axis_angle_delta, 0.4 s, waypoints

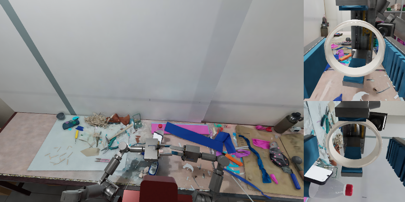R 396 -92 238, 18 98 -9, 1 9 100, 66. L 396 -76 237, 0 -100 8, -100 0 1, 49. Camera -57 12 1205, 67 5 -74, 7 -100 0

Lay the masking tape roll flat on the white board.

right position: -0.1 -2.2 -0.1; rotation: -0.25 -0.93 0.27 1.8; gripper: 6.1
left position: -0.1 2.0 -0.2; rotation: 0.97 -0.10 -0.21 1.3; gripper: 4.3
